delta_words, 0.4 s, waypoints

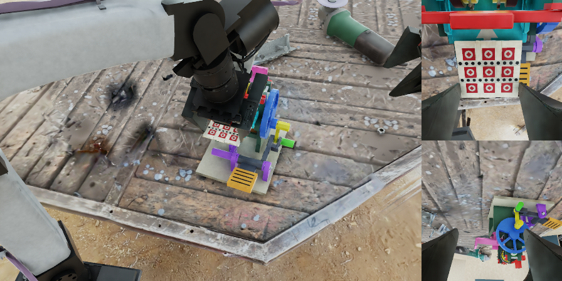R 316 384 435, -26 96 5, -21 0 -98, 78. L -8 406 350, 14 93 35, 93 0 -38, 69. Camera 558, -6 78 62, 100 8 0

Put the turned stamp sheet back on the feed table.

R down 1 tipaway 0 close 1 L down 5 away 3 cw 1 close 7
